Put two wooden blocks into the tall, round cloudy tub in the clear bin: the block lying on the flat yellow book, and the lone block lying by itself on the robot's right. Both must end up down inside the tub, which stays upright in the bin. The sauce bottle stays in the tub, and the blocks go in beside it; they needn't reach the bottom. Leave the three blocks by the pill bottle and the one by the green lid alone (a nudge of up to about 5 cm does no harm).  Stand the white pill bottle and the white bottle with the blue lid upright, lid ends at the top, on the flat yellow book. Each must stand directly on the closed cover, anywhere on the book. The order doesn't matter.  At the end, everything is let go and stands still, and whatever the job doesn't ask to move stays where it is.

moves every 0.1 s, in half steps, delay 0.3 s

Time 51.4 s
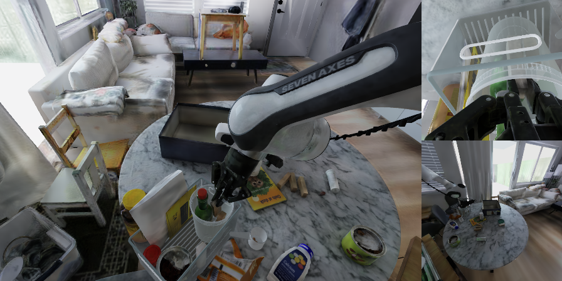C539 R510619328465592480558505419015e598495266

R504496499
R504496499
hold
hold
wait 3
R498500501500498500514
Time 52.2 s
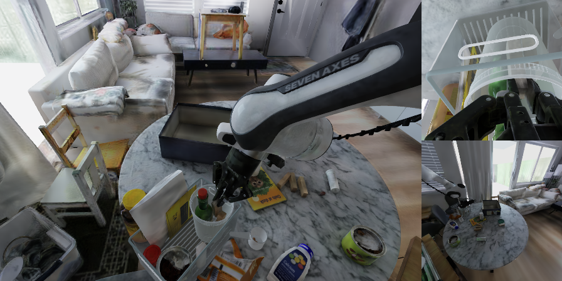C539 R510618327464591480558505419015e599494266

R498500501500498500510
R498500501500498500510
hold
hold
hold
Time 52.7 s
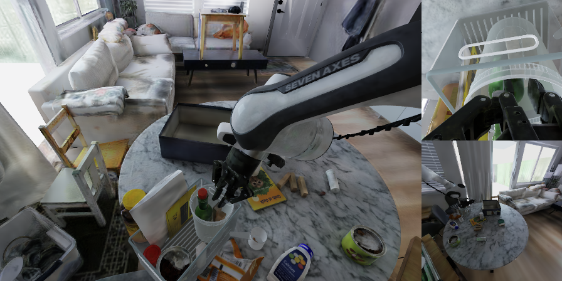C539 R510618328464591481559506419025e599494266

hold
hold
hold
hold
hold
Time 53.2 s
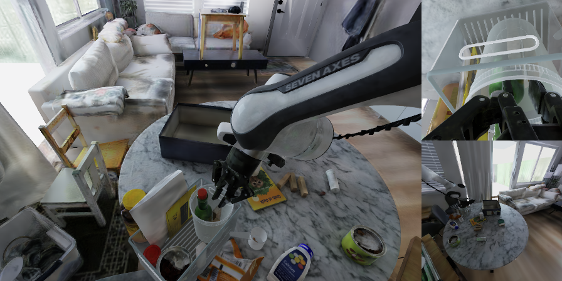C539 R510618328464591481559506419025e599494266

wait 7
R501488502
R501474502
R508432500498506499500
R515394496495512497500
R539402483478542494500
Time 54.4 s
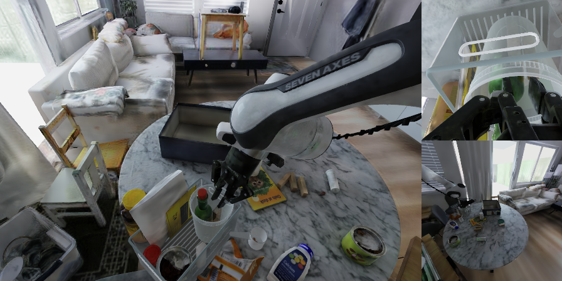C539 R510618328464591480559506420025e601493266

R563424471464568491500
R583464461453588488511
R595494454448596483511
R596508449443600480517
R590512449443602480509
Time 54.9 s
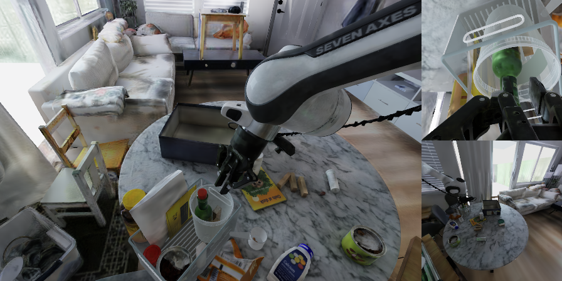C539 R514604328462590478536493407028e609489266

R584510451441602481517
R578510452441602481510
R577510456441602481517
R576512459440602479510
R576514461440602477517
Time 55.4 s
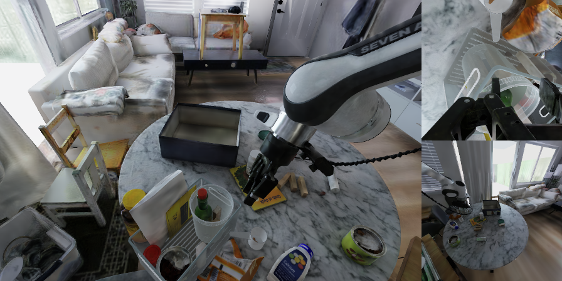C539 R530608322460587471475459412055e620485266

R577514463439602475509
R576516465437602473515
R574516466437600473507
R574518466435598472511
R573520464434596470505
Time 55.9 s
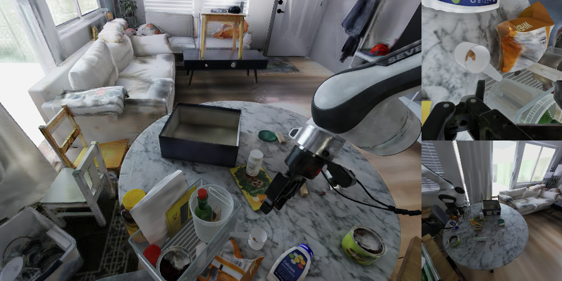C539 R544613316455582464426444463075e628483267

R572524460432596469505
R570526459429594467500
R566530460429592467500
R562534461429588467500
R551538466438576471500
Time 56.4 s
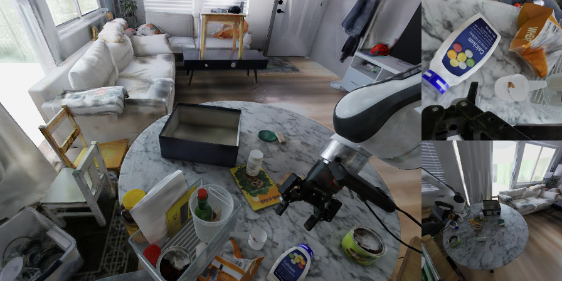C539 R557619311450577460414461532087e633483267

R542546470447564473500
R526542481465544478500
R515536488477528485500
R507524494487516491500
R503514497492512494500
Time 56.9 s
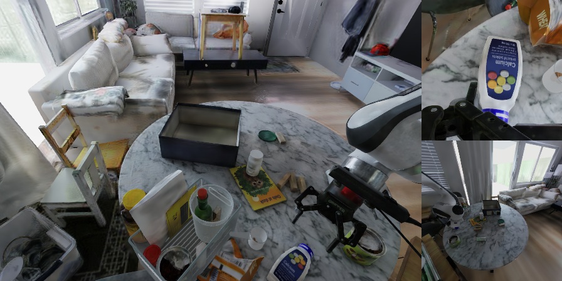C539 R565625305444571456433493574088e632483268

R502508499495508495500
R500504500495508497500
R498502501495508497500
R500504500495508497500
R500504500497506497500
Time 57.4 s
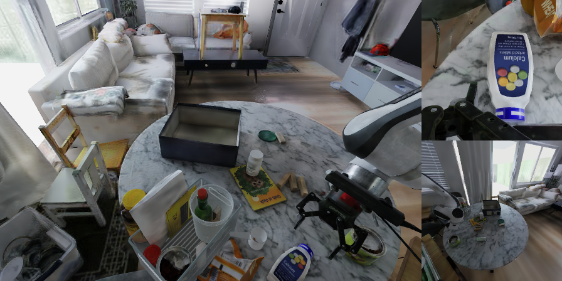C539 R566628304445571456436498577088e628484269

hold
hold
hold
hold
hold
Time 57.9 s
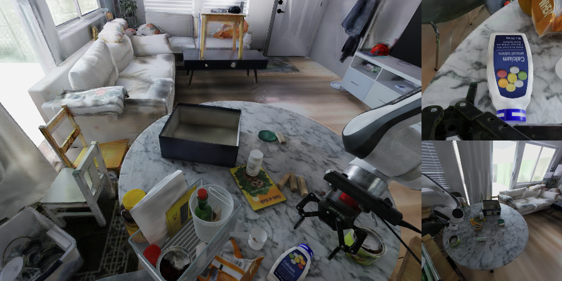C539 R566628303444570456438500579088e628484269

hold
hold
hold
hold
R498504499
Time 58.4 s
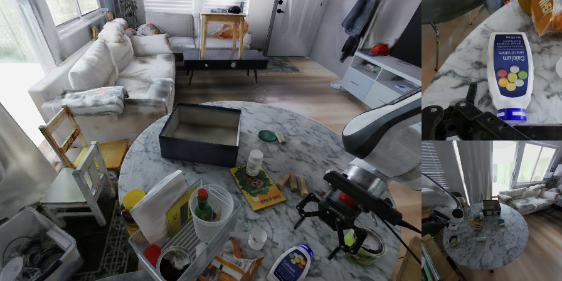C539 R566628304444570456439500579088e627484269

R497510497
R486524487
R478540479
R469556471502494499500
R466566466501492498500
R464570466503492497500
R460570467501492498500
R464562474502492499500
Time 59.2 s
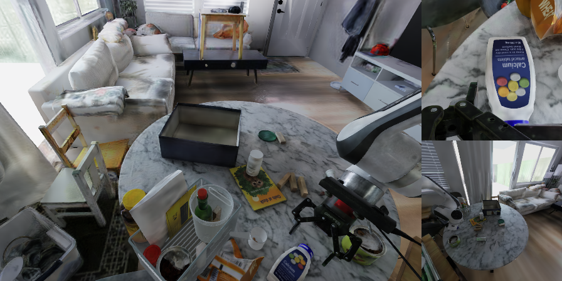C539 R562633300443570457441500580087e620486270

R470554481502494499500
R479538491502494501500
R484524496502494501500
R490512501502494501500
R492504500503496503500
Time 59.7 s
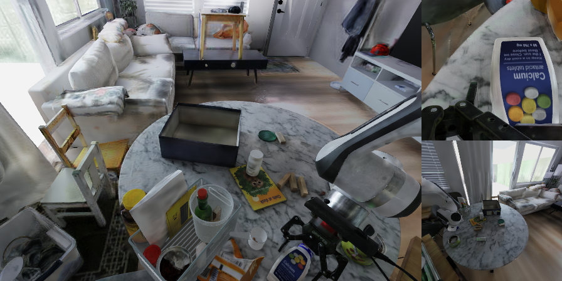C539 R557643295444571457440502580087e608491270

R492502500501496504500
R493500498501496504500
R493500498501494504500
R496502499
hold
